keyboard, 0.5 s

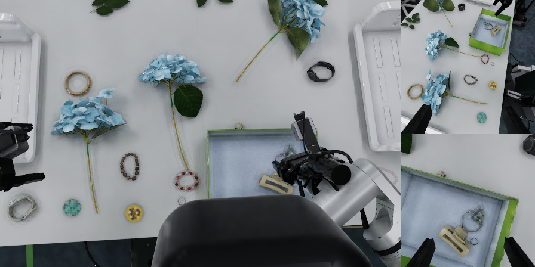R 219 915 107, -14 92 36, 94 2 33, 86. L -313 731 99, 67 72 18, 33 -7 -94, 88. Camera 1055, 0 98 18, 100 0 0

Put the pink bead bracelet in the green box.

R> d117 f25 s11 i15 e34
